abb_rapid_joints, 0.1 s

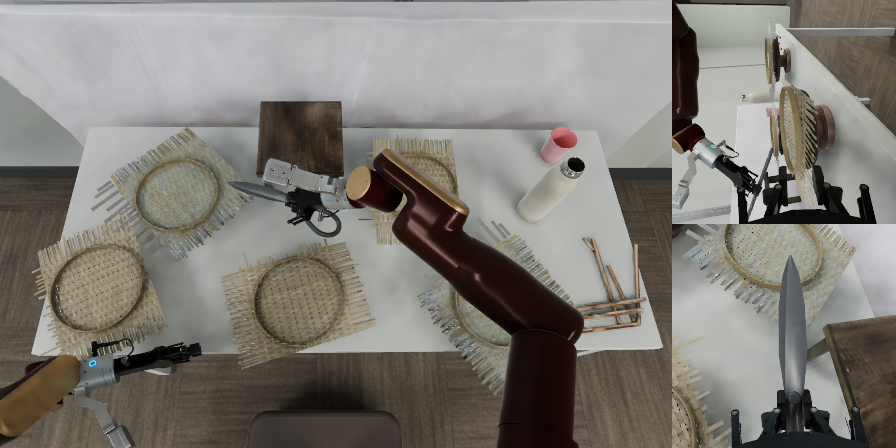R joints 82 20 -84 -67 40 32 37, 569 62 170, 30 61 -74, 96 -17 24, 16. L joints -18 90 66 -97 64 -35 58, 265 241 118, 28 -94 -17, -5 17 -98, 25. Camera 150 -7 994, 40 -2 -91, 1 -100 3
T_ROB_R: MoveAbsJ [81.5,19.7,-83.8,-67.1,40.5,32.1,37.2], vmax, fine, tool0;
T_ROB_R: g_MoveTo 16.0;
T_ROB_L: MoveAbsJ [-18.0,90.1,66.0,-97.1,64.1,-35.5,57.8], vmax, fine, tool0;
T_ROB_L: g_MoveTo 25.2;

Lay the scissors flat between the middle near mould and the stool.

T_ROB_R: MoveAbsJ [81.5,18.2,-83.6,-65.9,40.6,31.9,36.9], vmax, fine, tool0;
T_ROB_R: g_MoveTo 0.0;
T_ROB_L: g_MoveTo 26.4;
